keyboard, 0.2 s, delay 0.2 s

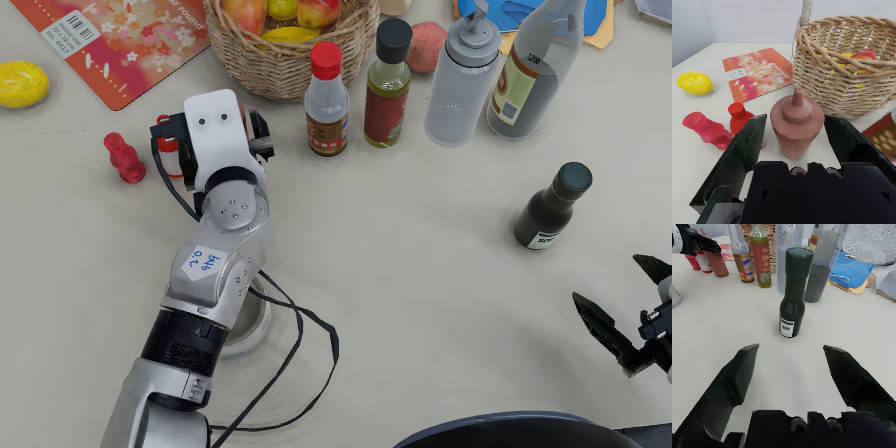R 260 587 178, -45 43 78, 87 0 49, 69. L -120 589 358, -23 40 89, 97 2 24, 59. Camera 668, 0 93 38, 100 0 0

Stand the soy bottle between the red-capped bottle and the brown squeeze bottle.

L> d12 r6 s14 e2
